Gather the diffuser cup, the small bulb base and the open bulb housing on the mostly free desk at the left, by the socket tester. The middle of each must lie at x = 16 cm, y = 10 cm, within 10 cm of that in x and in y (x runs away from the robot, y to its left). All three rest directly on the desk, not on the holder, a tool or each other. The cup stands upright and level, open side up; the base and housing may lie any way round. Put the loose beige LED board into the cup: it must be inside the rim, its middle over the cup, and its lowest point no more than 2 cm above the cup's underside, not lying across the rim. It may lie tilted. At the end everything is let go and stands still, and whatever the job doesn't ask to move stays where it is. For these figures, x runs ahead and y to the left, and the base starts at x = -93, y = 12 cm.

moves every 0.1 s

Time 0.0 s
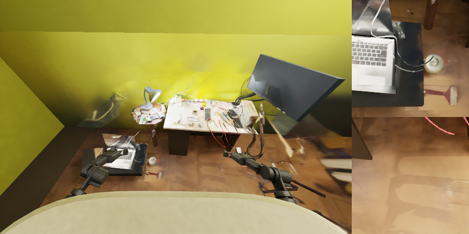C543 R604697371497568573600502503079e609639237 L402696372499568574600500501079e397639238 E498543

E257514
R497500500 E256514
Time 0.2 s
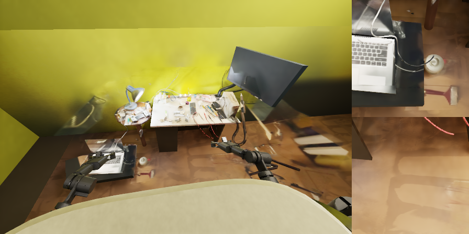C544 R582694385486568572599502517079e607636254 L382694358488568573599500515079e397636224 E484545

R497500500 L501499501 E299506
E369501
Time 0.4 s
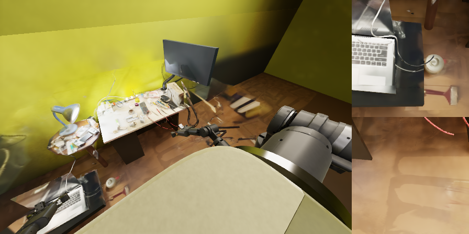C546 R499695403454568557579502561079e583637298 L335695284456568559580500560079e411637173 E460546

E440501
E486501
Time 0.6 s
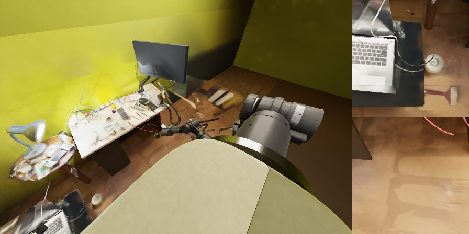C546 R468694398444568546565502576079e572636313 L332693249444568549566500575079e429636155 E451546

hold
hold
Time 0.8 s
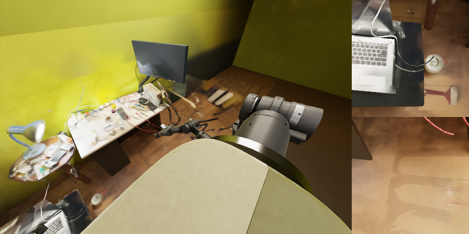C546 R468694398443568546564502576079e571636313 L332693248444568548566500575079e430636155 E451546

R511500506497503500500
R522499512494506499500
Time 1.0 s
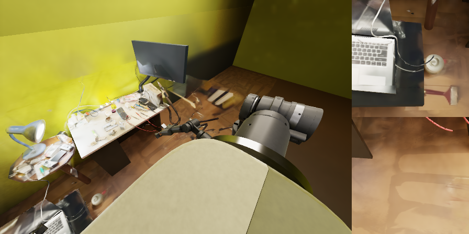C546 R470694399445570545567504574079e572636314 L332693248444568548566500575079e430636155 E451546

R533497519488512498500
R540497523483518498500
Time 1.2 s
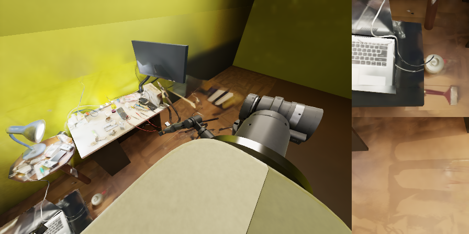C546 R479694403451576543575511566079e570636316 L332693248444568548566500575079e430636155 E451546

R541496524481522497500
R539496522481525496500
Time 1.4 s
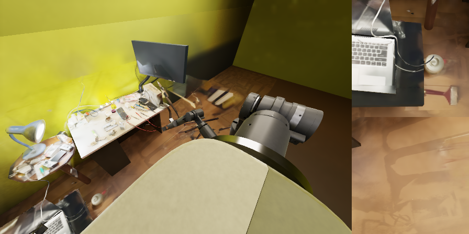C546 R488693408460583540585517550079e566636320 L332693248444568548566500575079e430636155 E451546

R537496522482527496500
R537496521483528495500
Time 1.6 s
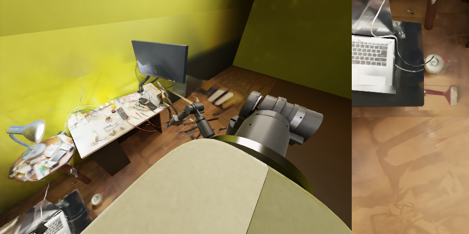C546 R496693413471589535594520528079e558634325 L332693248444568548566500575079e430636155 E451546

R537496521485529494500
R536496521487530493500
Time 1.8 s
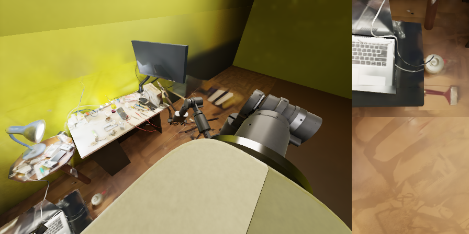C546 R504692417483594531598517504079e551632331 L332693248444568548566500575079e430636155 E451546

R537496522489530493500
R538495523491529492500
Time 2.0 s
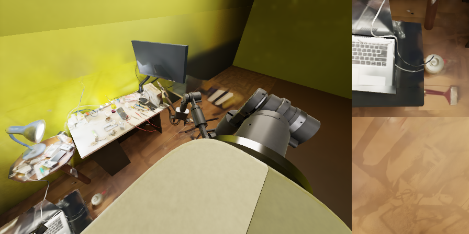C546 R512692421494596526597511480079e545628338 L332693248444568548566500575079e430636155 E451546

R539495523493526492500
R538494523495523493500
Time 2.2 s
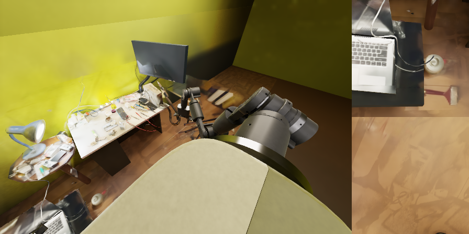C546 R520691425504598521592505462079e542624344 L332693248444568548566500575079e430636155 E451546

R532496519497516495500
R525497515499510497500
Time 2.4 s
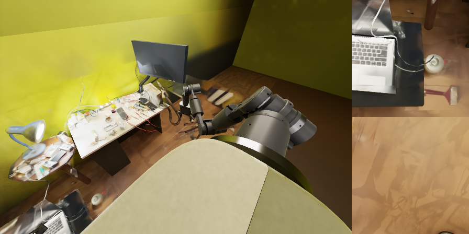C546 R526690429509598519588501453079e541621348 L332693248444568548566500575079e430636155 E451546

R513498508500505498500
R504499502
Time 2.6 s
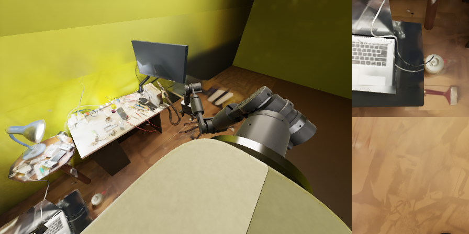C546 R529690430511598518587500450079e541620350 L332693248444568548566500575079e430636155 E451546

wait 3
B505499504
B510499508
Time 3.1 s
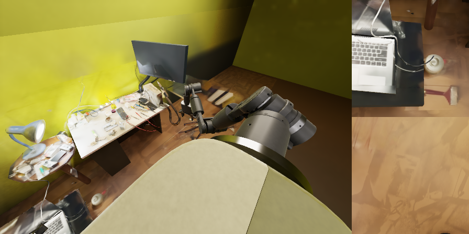C546 R529690431511598518587500450079e541620350 L332693248444568548566500575079e429636155 E451546

B515498510
B518497512
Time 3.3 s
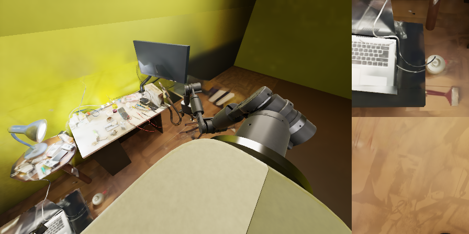C545 R527691434511598518587500450079e539622353 L330695251444568548566500575079e428638158 E451546

B519497513
B519497513
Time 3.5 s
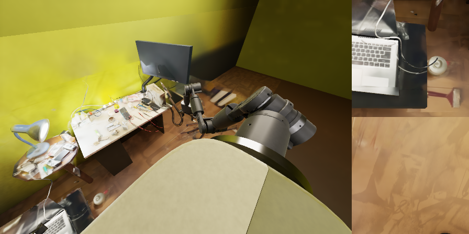C546 R524694434511598518586500450079e536625353 L326698252444568549566500575079e423640159 E451546

B519497513
B519497513
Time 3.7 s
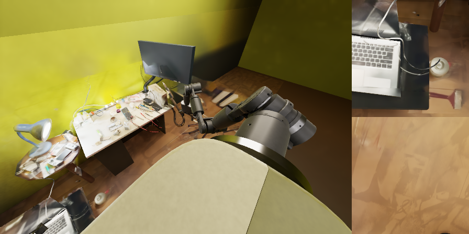C546 R526696435511598518586500450079e538626354 L328699253444568549566500575079e425642160 E451546

B519497513
B519497513
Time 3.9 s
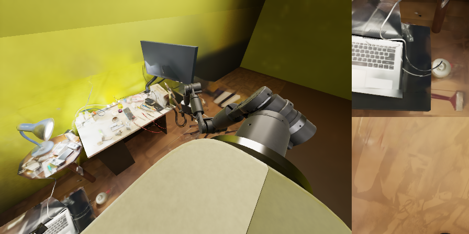C546 R524692434511598518587500450079e537623353 L328696251444568548566500575079e426639158 E451546

B519497513
B519497513
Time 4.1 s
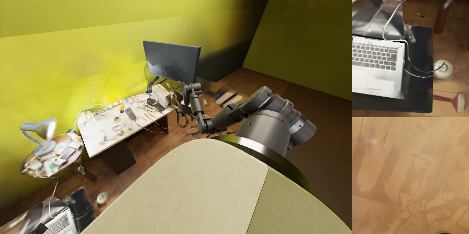C546 R527692433511598518587500450079e539623353 L330696250444568548565500576079e428638158 E451546

B519497513
B519497513
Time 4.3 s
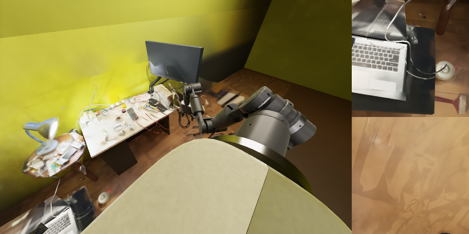C546 R528690432511598518587500450079e541620352 L332694250444568548566500575079e429636157 E451546

B519496513
B519496513
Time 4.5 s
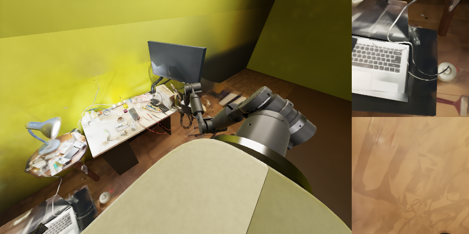C546 R526694433511598518587500451079e539624352 L331697248444568548565500576079e430640156 E451546

B519496513
B519497513
